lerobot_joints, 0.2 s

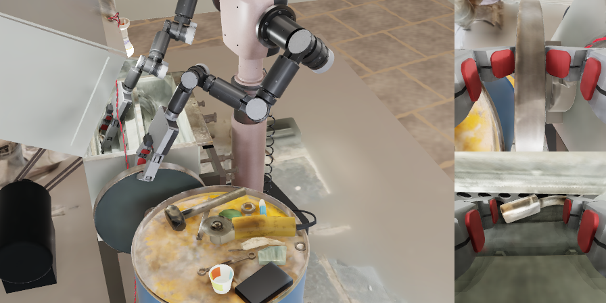R joints -59 108 -145 39 -14 -66 -105, 588 -276 -114, 43 -19 -88, -28 -96 7, 106. L joints -134 -83 139 -86 -21 86 -37, 619 279 82, 46 -12 -88, -24 -97 0, 12. Torso joints 148. Base. Head -10 60. Camera 1078 1781 1378, -38 -70 -61, -88 48 0
{"right_j1.pos": -59.2, "right_j2.pos": 108.2, "right_j3.pos": -144.7, "right_j4.pos": 38.6, "right_j5.pos": -13.5, "right_j6.pos": -66.0, "right_j7.pos": -105.2, "right_grip.pos": 100, "left_j1.pos": -133.8, "left_j2.pos": -82.8, "left_j3.pos": 139.1, "left_j4.pos": -85.7, "left_j5.pos": -21.5, "left_j6.pos": 85.7, "left_j7.pos": -37.0, "left_grip.pos": 11, "t1.pos": 147.8, "forward.pos": 0.0, "left.pos": 0.0, "turn_left.pos": 0.0, "pan.pos": -9.9, "tilt.pos": 60.0}

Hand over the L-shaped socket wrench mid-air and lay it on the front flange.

{"right_j1.pos": -59.4, "right_j2.pos": 107.9, "right_j3.pos": -144.7, "right_j4.pos": 39.3, "right_j5.pos": -13.5, "right_j6.pos": -66.2, "right_j7.pos": -105.3, "right_grip.pos": 100, "left_j1.pos": -133.8, "left_j2.pos": -82.8, "left_j3.pos": 139.1, "left_j4.pos": -85.7, "left_j5.pos": -21.5, "left_j6.pos": 85.7, "left_j7.pos": -37.0, "left_grip.pos": 10, "t1.pos": 147.8, "forward.pos": 0.0, "left.pos": 0.0, "turn_left.pos": 0.0, "pan.pos": -9.8, "tilt.pos": 60.0}
